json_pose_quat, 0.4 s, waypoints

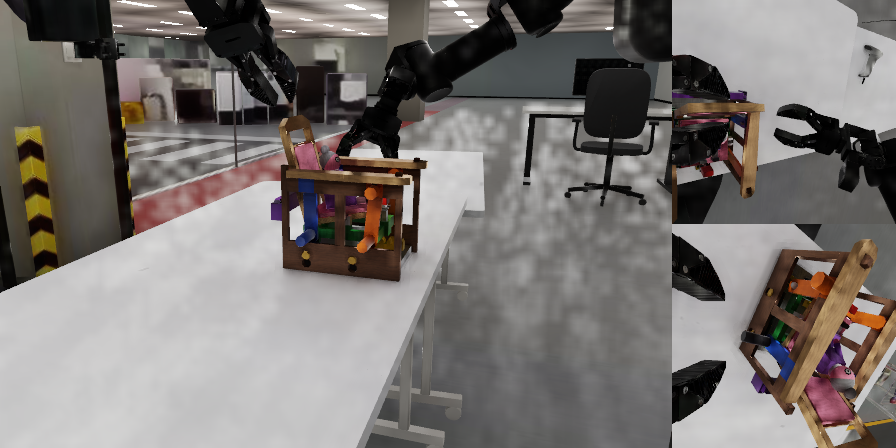R 438 -219 109, 14 69 -71, 90 21 38, 63. L 517 -11 281, -20 -67 -71, -97 6 22, 25. Camera 174 842 318, 27 -92 -27, -96 -28 0
{"right": {"position": [0.438, -0.219, 0.109], "rotation": [0.149, -0.524, -0.762, -0.351], "gripper": 0.063}, "left": {"position": [0.517, -0.011, 0.281], "rotation": [0.336, 0.661, -0.646, 0.177], "gripper": 0.025}}

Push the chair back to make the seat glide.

{"right": {"rotation": [0.149, -0.523, -0.762, -0.350]}, "left": {"position": [0.520, -0.009, 0.271], "rotation": [0.350, 0.677, -0.622, 0.179], "gripper": 0.024}}
